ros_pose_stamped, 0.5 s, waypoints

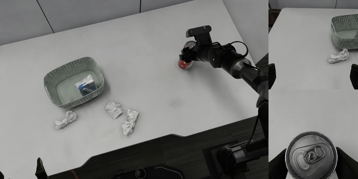R 400 -287 129, 57 5 -82, 8 -100 -1, 57. L 106 328 248, 83 10 -55, 10 -99 -3, 100. Camera 20 31 933, 33 -8 -94, -24 -97 0
right_pose: {position: {x: 0.3997, y: -0.2865, z: 0.1290}, orientation: {x: -0.953, y: -0.037, z: -0.299, w: 0.014}}
right_gripper: {position: 0.0569}
left_pose: {position: {x: 0.1058, y: 0.3281, z: 0.2480}, orientation: {x: -0.879, y: -0.039, z: -0.473, w: 0.036}}
left_gripper: {position: 0.0998}

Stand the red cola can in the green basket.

right_pose: {position: {x: 0.4119, y: -0.2022, z: 0.2059}, orientation: {x: -0.936, y: -0.124, z: -0.325, w: 0.050}}
right_gripper: {position: 0.0157}
left_pose: {position: {x: 0.1058, y: 0.3280, z: 0.2481}, orientation: {x: -0.879, y: -0.039, z: -0.473, w: 0.036}}
